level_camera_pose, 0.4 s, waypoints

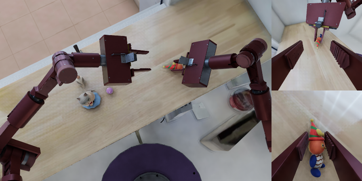R 159 1013 299, -57 80 17, 27 -1 96, 31. L 35 914 288, 88 46 13, 11 6 -99, 55. Camera 1044, 0 98 20, 100 0 0
R540753325443580517527499596031 L509728322588546513511506401055

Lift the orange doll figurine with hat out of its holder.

R540755325443581517526499596020 L509729322588546513511506401055
